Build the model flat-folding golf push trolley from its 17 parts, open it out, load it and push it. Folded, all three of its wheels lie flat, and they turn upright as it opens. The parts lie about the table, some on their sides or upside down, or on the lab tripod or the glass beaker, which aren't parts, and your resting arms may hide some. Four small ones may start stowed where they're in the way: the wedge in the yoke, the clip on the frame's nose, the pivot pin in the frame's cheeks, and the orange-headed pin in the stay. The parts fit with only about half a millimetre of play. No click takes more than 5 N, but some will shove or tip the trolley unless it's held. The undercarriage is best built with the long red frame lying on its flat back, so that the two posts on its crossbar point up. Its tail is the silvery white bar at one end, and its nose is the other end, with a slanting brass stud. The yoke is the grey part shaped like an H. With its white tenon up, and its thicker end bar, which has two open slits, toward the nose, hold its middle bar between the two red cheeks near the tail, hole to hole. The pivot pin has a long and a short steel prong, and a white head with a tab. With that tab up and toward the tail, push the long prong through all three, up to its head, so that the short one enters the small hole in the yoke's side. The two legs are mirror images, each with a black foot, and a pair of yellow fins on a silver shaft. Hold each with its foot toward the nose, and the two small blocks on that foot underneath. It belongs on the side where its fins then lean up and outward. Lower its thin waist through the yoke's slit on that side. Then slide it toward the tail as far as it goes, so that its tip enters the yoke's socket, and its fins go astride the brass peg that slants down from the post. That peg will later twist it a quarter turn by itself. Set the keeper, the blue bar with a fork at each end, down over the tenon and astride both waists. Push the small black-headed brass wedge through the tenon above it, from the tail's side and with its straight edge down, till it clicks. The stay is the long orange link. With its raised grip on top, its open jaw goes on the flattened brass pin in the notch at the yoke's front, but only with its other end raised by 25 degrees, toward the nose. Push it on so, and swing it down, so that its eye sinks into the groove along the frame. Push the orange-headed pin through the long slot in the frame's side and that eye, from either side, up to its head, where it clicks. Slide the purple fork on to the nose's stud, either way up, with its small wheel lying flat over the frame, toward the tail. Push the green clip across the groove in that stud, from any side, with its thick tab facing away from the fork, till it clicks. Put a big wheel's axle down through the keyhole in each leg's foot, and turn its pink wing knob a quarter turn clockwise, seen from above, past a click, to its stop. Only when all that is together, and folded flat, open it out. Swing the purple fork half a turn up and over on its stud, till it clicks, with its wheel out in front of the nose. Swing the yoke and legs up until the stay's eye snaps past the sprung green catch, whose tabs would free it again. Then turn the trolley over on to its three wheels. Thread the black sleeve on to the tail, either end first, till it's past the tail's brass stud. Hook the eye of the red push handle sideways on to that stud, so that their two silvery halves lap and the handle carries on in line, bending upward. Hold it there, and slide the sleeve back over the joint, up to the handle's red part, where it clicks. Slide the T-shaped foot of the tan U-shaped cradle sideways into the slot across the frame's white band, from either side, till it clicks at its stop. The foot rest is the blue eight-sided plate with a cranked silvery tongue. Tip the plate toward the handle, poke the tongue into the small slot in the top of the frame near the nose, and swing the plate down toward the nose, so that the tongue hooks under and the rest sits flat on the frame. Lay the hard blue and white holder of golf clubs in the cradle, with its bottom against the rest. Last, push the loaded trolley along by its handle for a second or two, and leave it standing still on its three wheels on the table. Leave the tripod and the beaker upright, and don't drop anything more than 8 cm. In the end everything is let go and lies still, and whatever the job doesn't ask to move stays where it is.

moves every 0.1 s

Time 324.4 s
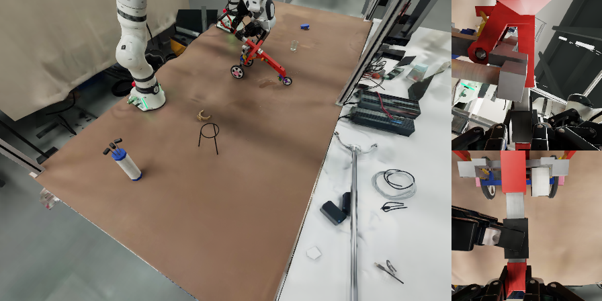C556 R508650566459589520456500410023e434561497 L517655559435489425541411478024e551563676

hold
L499500501
L497499502
L495497503
L494497504
L495497503
